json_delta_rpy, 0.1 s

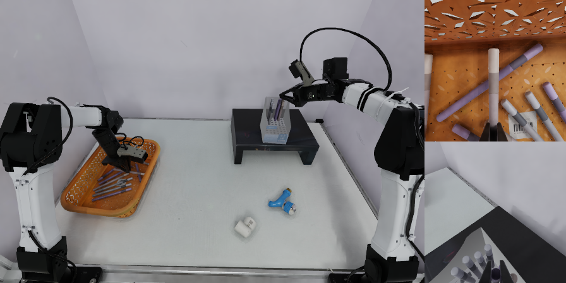R 563 -249 268, 57 70 -42, 76 -65 -4, 8. L 371 341 39, -7 -26 -96, -98 17 3, 7. Camera -169 10 668, 75 1 -66, 2 -100 1

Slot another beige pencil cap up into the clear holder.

{"right": {"position": {"x": 0.4, "y": 1.0, "z": 8.6}, "grip": 0.24}, "left": {"position": {"x": -0.1, "y": -0.1, "z": 30.2}, "rotation": {"roll": -2.4, "pitch": -1.3, "yaw": 0.4}, "grip": 0.00}}
